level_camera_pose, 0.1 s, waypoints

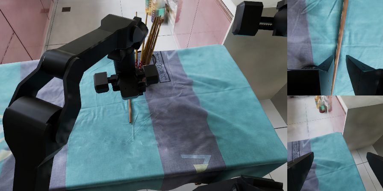R 286 262 381, 11 64 76, 99 -2 -13, 86. L -44 499 364, 2 100 4, -98 2 -21, 18. Camera 550, 1 82 57, 100 -1 0
R572566345511564576599498487086 L489625341502600504402502479018

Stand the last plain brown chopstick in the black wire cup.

R572566345510565576599498488086 L489628341498600498400498493019
